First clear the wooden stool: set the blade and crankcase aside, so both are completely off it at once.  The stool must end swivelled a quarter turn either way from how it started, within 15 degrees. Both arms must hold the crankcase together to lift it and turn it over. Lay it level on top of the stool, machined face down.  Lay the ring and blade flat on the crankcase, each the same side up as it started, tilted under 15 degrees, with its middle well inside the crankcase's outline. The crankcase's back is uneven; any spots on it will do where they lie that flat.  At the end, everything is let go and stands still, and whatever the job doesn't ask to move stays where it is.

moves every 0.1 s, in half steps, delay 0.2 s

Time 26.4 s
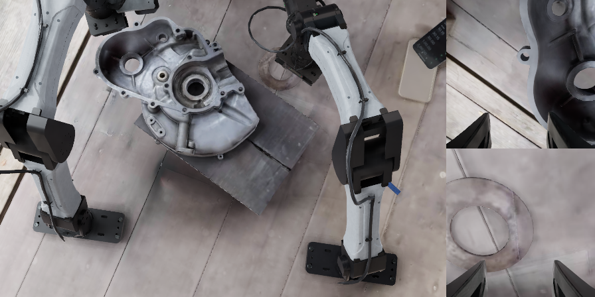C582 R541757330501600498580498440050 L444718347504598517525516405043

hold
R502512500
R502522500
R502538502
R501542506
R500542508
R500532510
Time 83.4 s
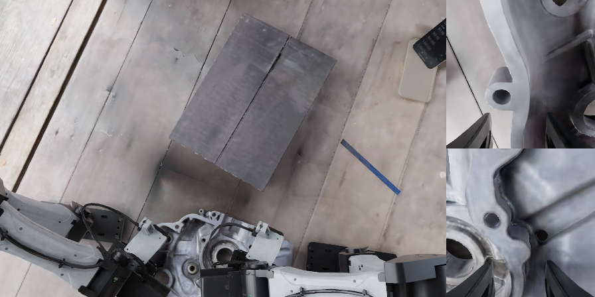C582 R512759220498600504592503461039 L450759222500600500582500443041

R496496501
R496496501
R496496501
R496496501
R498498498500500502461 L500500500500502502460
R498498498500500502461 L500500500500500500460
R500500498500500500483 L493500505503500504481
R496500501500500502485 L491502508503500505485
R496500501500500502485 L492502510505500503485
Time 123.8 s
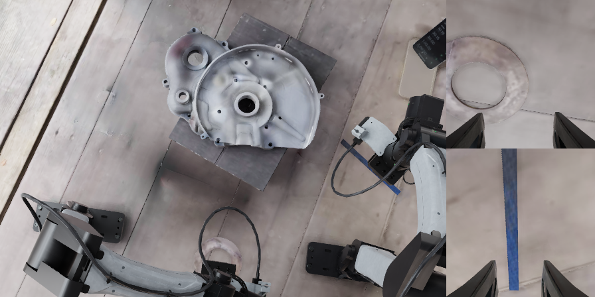C582 R588757277500600500569500573035 L495753213502600496485497401052

R498492502 L487526509509502506500
R500492502 L487524509509502506500
R500494502 L487524509509502506500
R500494502 L487524509509502506500
R500494502 L487524509509502506500
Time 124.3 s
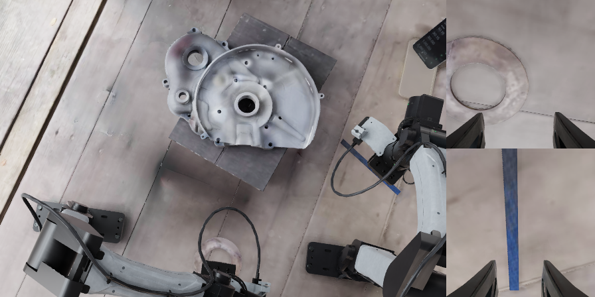C582 R588757277500600500569500573035 L495754213503600496485497401052

R498492502 L487522509509502506500
R498492502 L487522509509502506500
R500494502 L489520506509502506500
R498496502 L489518506509502506500
R498496502 L489518506509502506500
R500496502 L491516506507502505500
R500496502 L491516506507502505500
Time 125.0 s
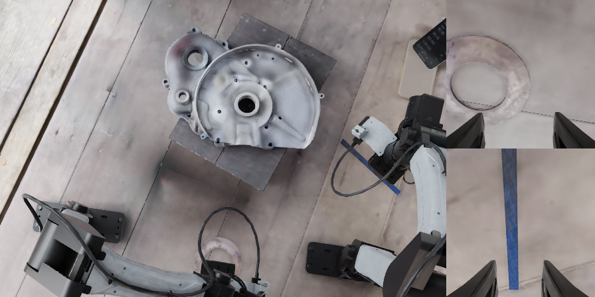C582 R588757277500600500569500573035 L494754214502600497485498401052

R500496502 L491516504507502505500
R500496502 L491516504507502505500
R500496502 L491516504507502505500
R498496502 L491516504507502505500
L491516504507502505500
L491514506507500505500
L495508505
L497502505
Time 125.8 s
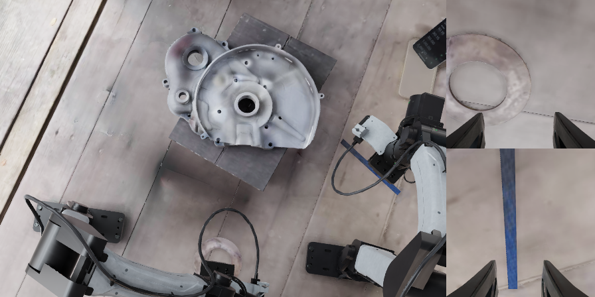C582 R588756278500600500569500573035 L494756214501600499484499401052

hold
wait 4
R495514497 L498510500
R491526496 L498520500
R489544494 L498538500
R488552492 L502546500
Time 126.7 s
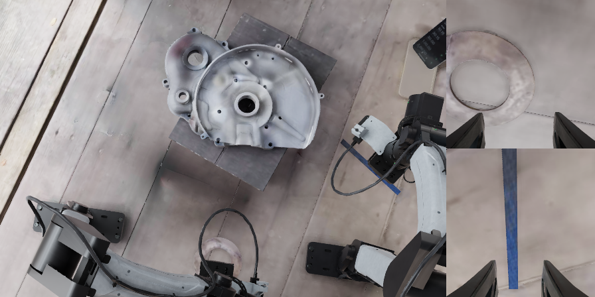C582 R588757278500600500568500573035 L493757214500600501485501401052

R491550494 L507546496
R496536501 L513532493
R498530502 L513524493497500495500
R500528502 L513522493497500495500
R500528500 L509520496
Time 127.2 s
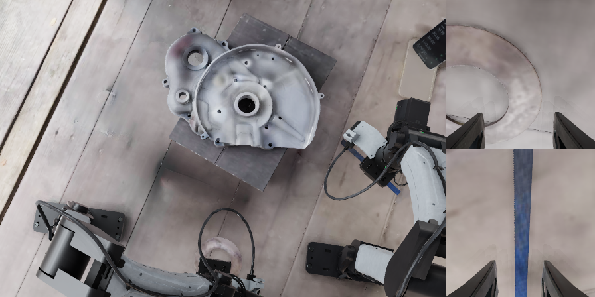C582 R586764276500600498568501573035 L492764215497600502485502401052

R500528498 L507520496
R500526498 L507516496
R499526496 L507516496
R499522496 L507516496
R499520494 L505518497
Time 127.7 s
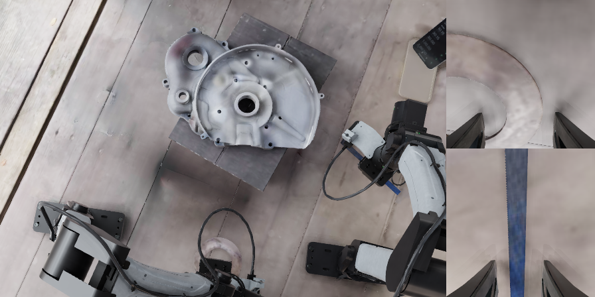C582 R586768277500600499568501573035 L492767215498600502485501401052

R499516494 L505518497
R499514494 L505518497
R498512492500502500495 L506518499498500498495
R498510492498502500495 L505518497498500498495
R498510490498502502492 L506518499500500498492
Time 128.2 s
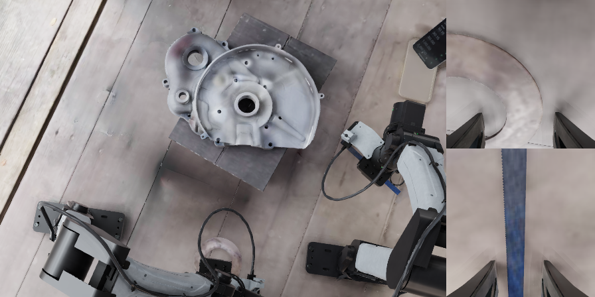C582 R586769277500600500568500573034 L492767214498600501485501401051

R498510490498502500492 L504518501500500498492
R498510490498502500492 L505518503500500498492
R498510490498502500492 L502518502500500498492
R498510490498502502492 L502518502500500500492
R498510490498502502492 L500518502500500500492
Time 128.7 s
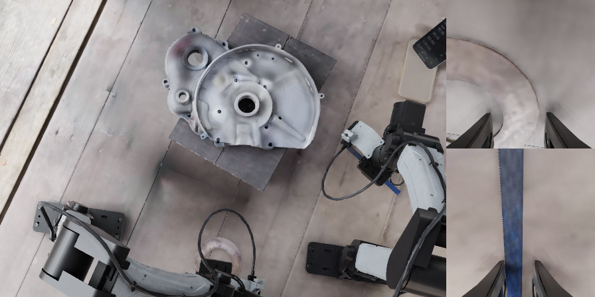C582 R586769278501600500568500573020 L493767214499600501484500401038

R498510490498502500493 L500518502500500500492
R498510490498502500494 L498518502500500500492
R498510490498502500495 L499518504500500502492
R498510490498502500495 L499518504500500502492
R498510490498502500495 L498518502500500502495
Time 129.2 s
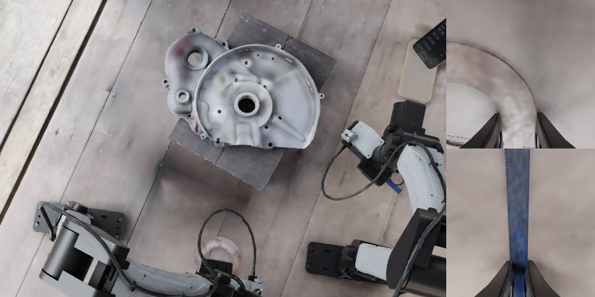C582 R586769278501600500568500573012 L493767214500600501484501401027

R498510488498500500506 L498518502500500502495
R498510488 L498518502500500502506
R498510488 L498518502
R498510488 L500518502
R498510488 L500518502
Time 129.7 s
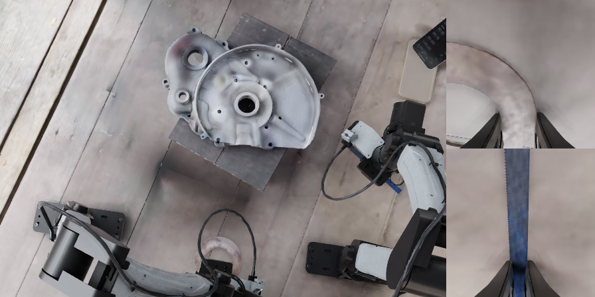C582 R586769278501600500569499573012 L493767214500600501484501401026

R498510488 L500518502
R498510488 L500518502
R498510488 L500518502
R498510488 L500518502
R497510486 L500518502
R497510486 L500518502
R498510488 L500518502
R497510486 L500518502
R497510486 L500518502
R498502488 L500510502
R498494488 L500504502
R498462488 L500484502
R498430490 L500466502
R499402496 L500452502
R500390502 L506440501
R498394492 L510434498
R494400481495500503500 L510428498496500493500
R494400479493500504500 L508426498496500493500
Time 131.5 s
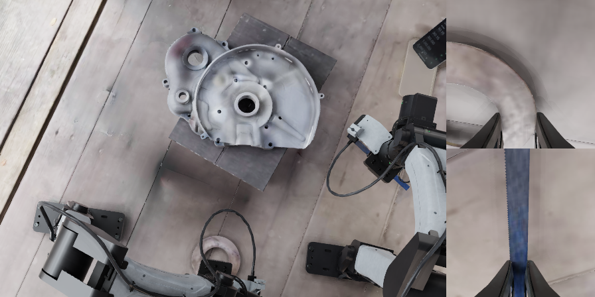C582 R587756279501600502569498573012 L492764214496600502484501401026

R494398481495500503500 L508426498496500493500
R489398484495504503500 L508426498497500495500
R483400485496506503500 L506428499497500495500
R479402486496508503500 L504428501497500495500
R456420494496520503500 L502424502497500495500
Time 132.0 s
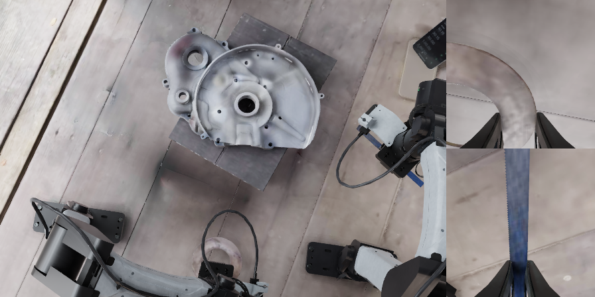C582 R587738280501600501569499572012 L493756214497600502484501401026

R438436504498530502500 L502420502496500493500
R438460506496532503500 L504426499496500493500
R438478514496542503500 L502424502497500495500
R435488521496548503500 L502422502
R441492522498542502500 L500430502497500495500
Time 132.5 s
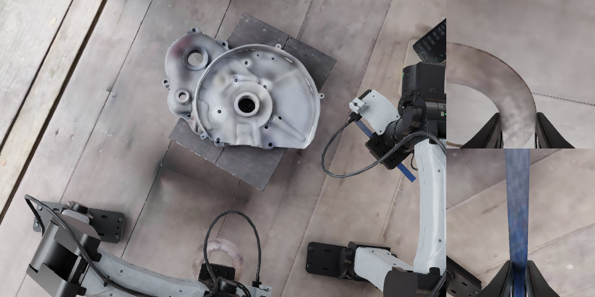C582 R577725282501600502575498566012 L493746214497600502484501401026

R440492528500546502500 L498430502
R437492531502550502500 L495428505
R443490530502542502500 L499430504497502495500
R437492533502544502500 L498428511497502495500
R436492535502548502500 L495428517499504494500
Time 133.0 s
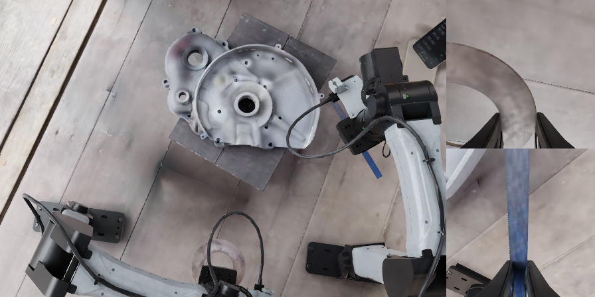C582 R563725287501600499588500547012 L494737214497600502484501401026

R443492532504542501500 L493434518499506494500
R437492531505544503500 L496436529496508493500
R435492533505548503500 L496440544496508491500
R442490534507542503500 L498444541496508491500
R436494535505544503500 L499450545496512489500
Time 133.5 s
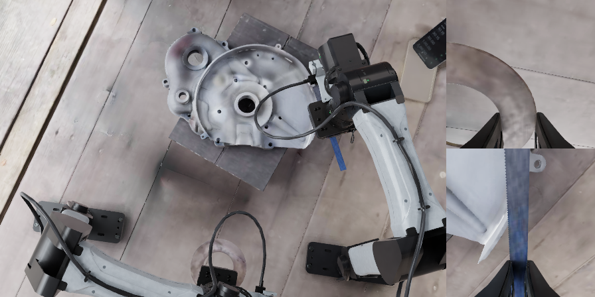C582 R551725292501600498597499526012 L493730215497600502482501402026

R434494536507546505500 L500454549496516489500
R442490534507540505500 L499462545496514489500
R439504533503540504500 L496468552498516490500
R440518534500544502500 L493476556499518494500
R453518528500534500500 L493482546499516494500
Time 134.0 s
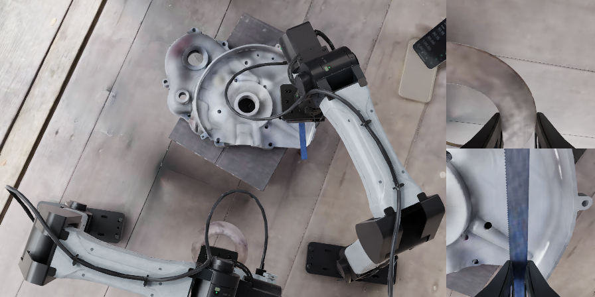C582 R537726298501600500600499503012 L494725224499600501478501403026

R473538516498524500500 L494482550499516494500
R492550510500514502500 L493482555499518494500
R498552509502510502500 L494480564499520494500
R498548511505506503500 L494480571499520494500
R495524517509504504500 L491482569499524494500
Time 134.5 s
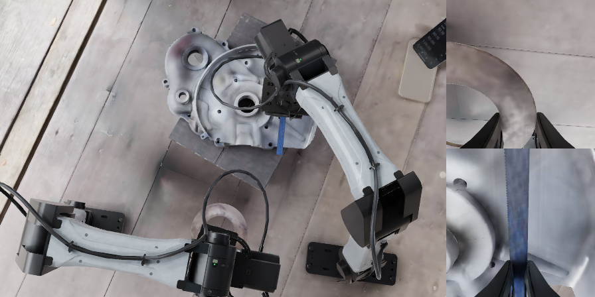C582 R531734301502600496599497488012 L493725233498600501471500404026

R495512515509502504500 L491482567499524494500
R497500515509502504516 L491482567499526494500
R496500513507500505516 L491482567498526492500
R496496511507500505510 L491482567498526492500
R491496506505500505500 L491482567500526492500
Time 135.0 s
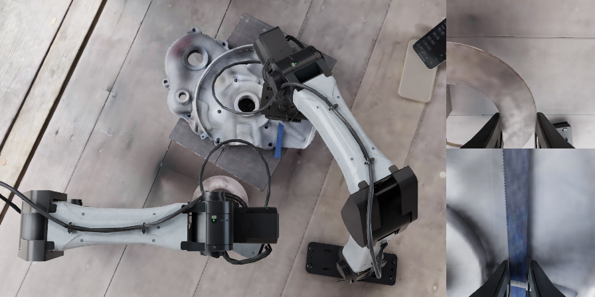C582 R531739301503600496599496486021 L493725247498600501462500407026

R495490505 L493482575500528492500
R496486503 L492482583500530492500
R498464502 L494482591500530492500
R498442502 L496482593500532492500
R497430505 L502484583500532492500
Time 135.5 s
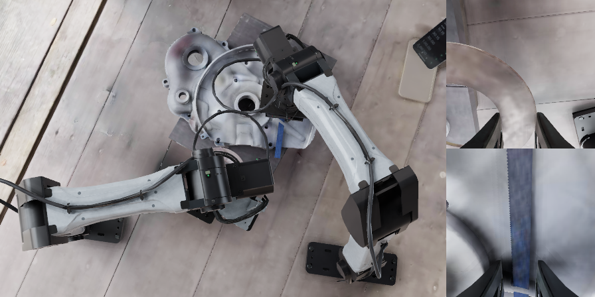C582 R530739302502600497599498486027 L491725262497600500452499412026

R509426496507500505508 L504486583500534492500
R522432485507500505508 L503490585501534494500
R533428479509500506505 L502490591502534491500
R527430484514498507500 L503488567502528491500
R545442481511498506521 L503488567502528491500
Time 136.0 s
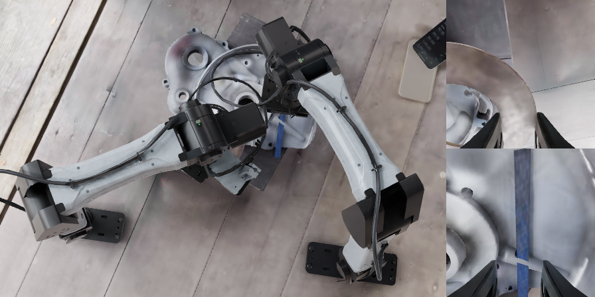C582 R530730302501600500599499486034 L489724280499600501440500420026

R562460475509498502521 L507488574502530491500
R579476466502498500511 L506488593504530491500
R562482473 L504490571502524491500
R562480473504494501520 L502498559501524494500
R566480471506492501520 L503506556499524496500
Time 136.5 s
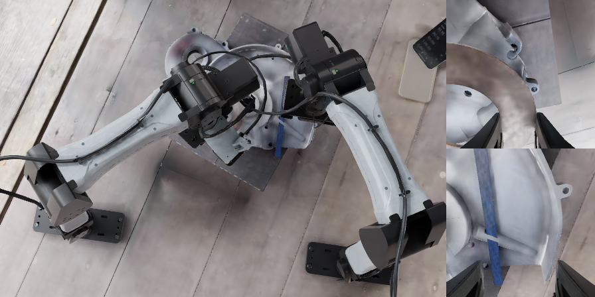C582 R540723297499600503599501484054 L489725296500600502430501428026

R577482464506494501511 L505510564499522496500
R557478478508494500500 L504508550499516496500
R547480482508494500518 L504506528499512496500
R542486484506492501518 L508502511499510494500
R545490481506494499510 L510502508499506494500
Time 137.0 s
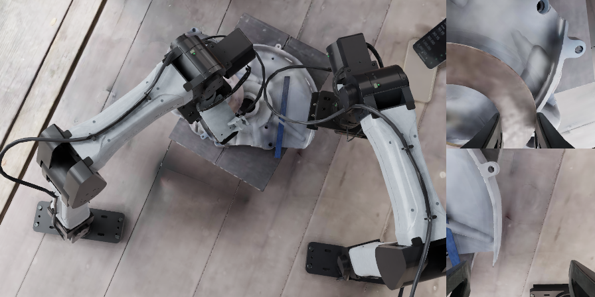C582 R553721292499600502599501483078 L488728305498600501423499436026

R544486483508494500500 L508506509499504494500
R534484487508494500500 L507508507
R526486489508494500500 L505508507
R519488494506494501500 L505506505
R517490493506494499507 L505504505
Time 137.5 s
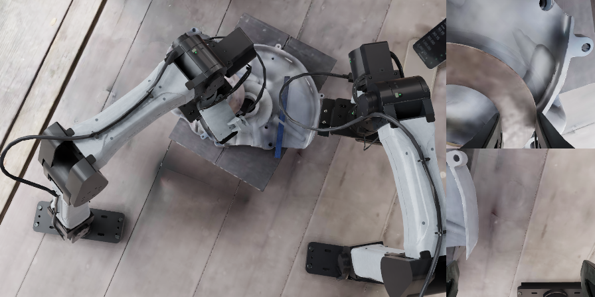C582 R560721288499600503599501484091 L488730306498600501422499438026

R519488492506496499507 L503504504
R523488491506496499500 L503504504
R524488489506498501500 L500504502
R520488490506498501500 L500506502
R513490493506496501500 L500504502
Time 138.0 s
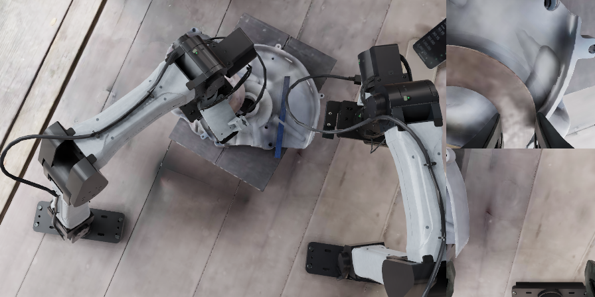C582 R563721288500600503599501485097 L489730306498600501421499438026

R507490496506496499500 L500504502
R505490497506496499500 L500504502
R505490497506498499500 L500504502
R505490497506498499500 L500504502
R505490497506498501500 L500504502
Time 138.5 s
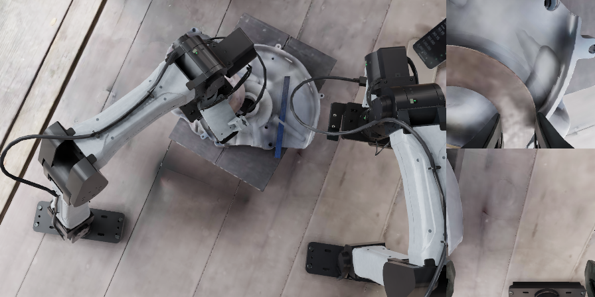C582 R564720287500600504599501485097 L489730306498600501421499438026

R505490497506498501500 L500506502
R505490497506498501500 L500504502
R505490497506498499500 L502504502
R506490499506498499500 L500504502
R506490499506498499500 L500504502
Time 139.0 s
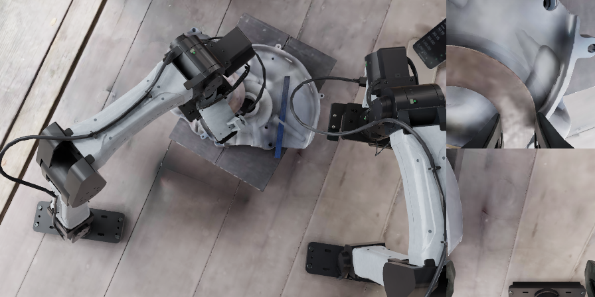C582 R564721287500600503599501485097 L489730306500600501421500439026

R506490499506498501500 L500504502
R504490499506498501500 L500504502
R504490497506498501500 L500504502498500500517
R506490499506498499500 L500504502498500500517
R506490499506498499500 L498506498496500503511
R506490499506498499500 L491506494495498507500
R504490499506498501500 L490506492495498507500
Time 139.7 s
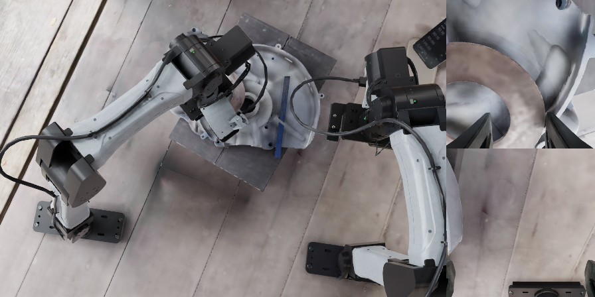C582 R564721287500600503599501485097 L490730307503600502421503439041

R504490499506498501500 L490506492495498507500
R504492499 L490500492495498507500
R504492499 L491496494495498507500
R504494499 L486462493502498500500
R504494499 L480430494507498493500
R504494499 L456428493509498492519
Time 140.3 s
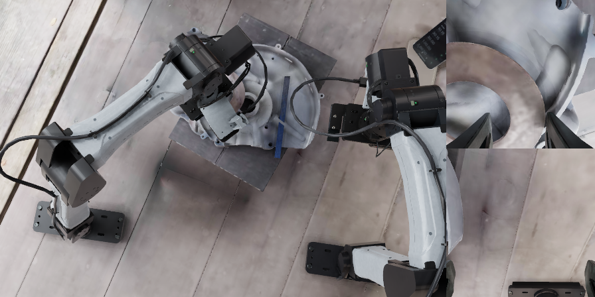C582 R564720286499600504599501486097 L490730307502600502421503439041

R504494501 L431428491509500492519
R504494501 L409438485505500495510
R504494501 L430458485
R504496501 L432472485500502502517
R502496502 L429480483500504502517
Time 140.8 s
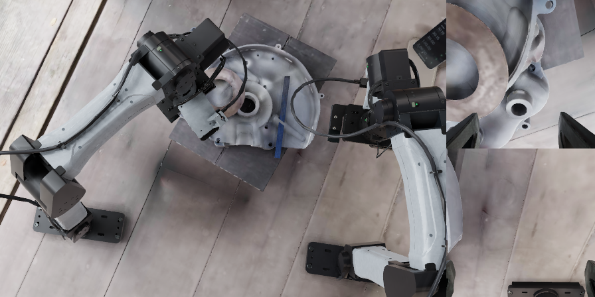C582 R564720286499600505599501486097 L479723307504600504422506437060

R502496502 L413478481502504502510
R503496504 L432470487
R503496504 L441468489507504496516
R503496504 L449474490505504497516
R503496504 L445480489504504499509
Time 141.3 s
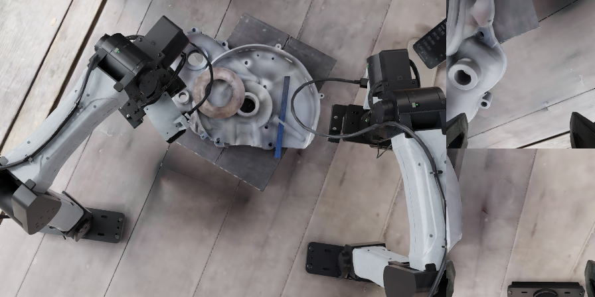C582 R564720286499600505599501486097 L465721305503600503422504437080

R503496504 L453478491504504499500
R502496502 L464476491505504497500
R500496502 L469480490
L473480489504502499506
L478480490504502499506
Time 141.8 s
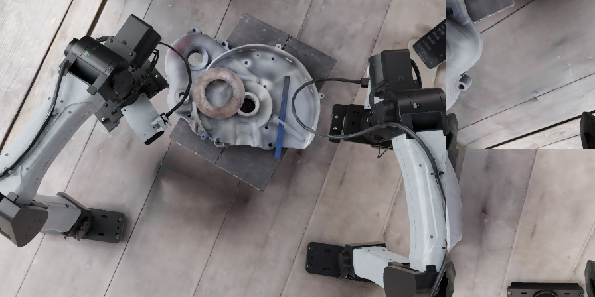C582 R565720286499600506599501486097 L455720305503600504422505438092

L480480492
L478482490
L478480490
L484480489
L490482490
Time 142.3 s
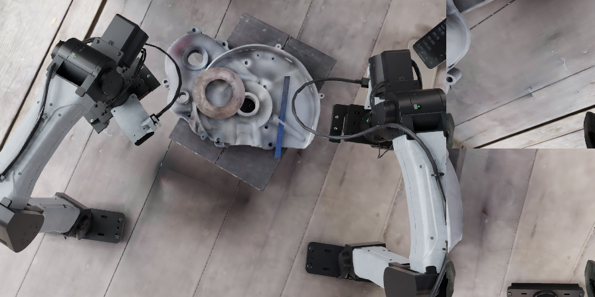C582 R565719286499600506599501486097 L451720305503600505422505438097

L493482487
L494484489
L494482489
L494482489
L494482489
L494482489
L494482489
L494484491
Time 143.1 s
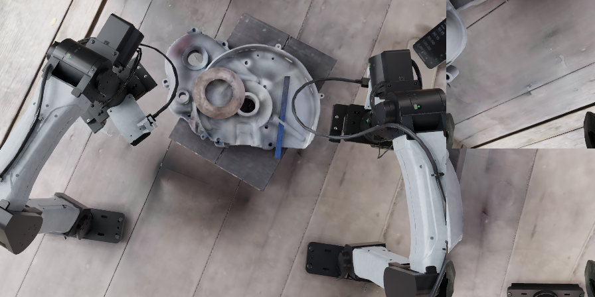C582 R565719286499600506599501486097 L450720305503600505421506439097

L497488495
L500492500
L503494504
L503494504
L503494504
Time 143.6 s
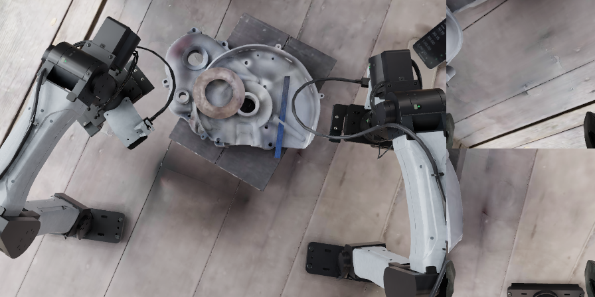C582 R565719286499600506599501486097 L449718303503600505421505439097

L503494504
L503494505
L503494505
L503494505
L503494505
L503494505
L503496504
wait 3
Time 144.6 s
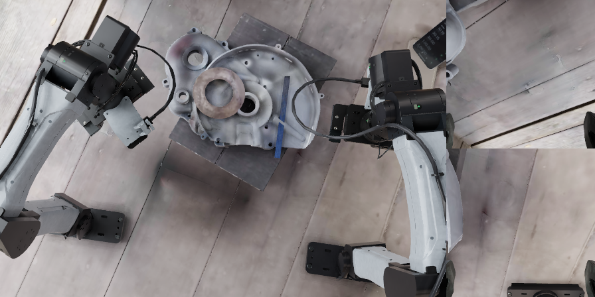C582 R565719286499600506599501486097 L449718303504600506421507439097

hold
hold
hold
hold
hold
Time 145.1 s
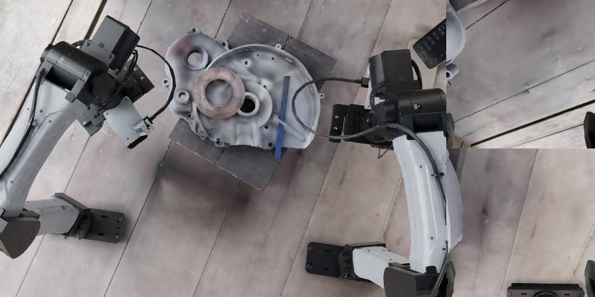C582 R565719286499600506599501486097 L449718303504600506421507439097

hold
hold
hold
hold
hold
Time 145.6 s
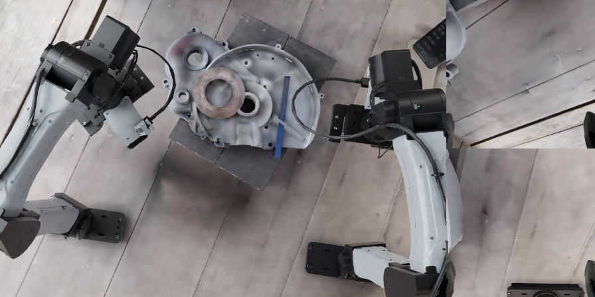C582 R565719286499600506599501486097 L449718303504600506421507439097

done
